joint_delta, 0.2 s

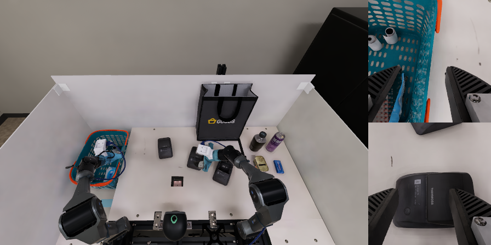R joints 11 96 -54 57 39 -105, 355 -86 229, 30 59 -75, 95 -29 15, 61. L joints 28 83 -50 -42 33 54, 361 395 258, 65 -5 -76, 7 -99 12, 52. Camera -78 -1 1063, 64 -1 -76, -1 -100 0

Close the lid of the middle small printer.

R504507510527497481501 L517548424509510522501
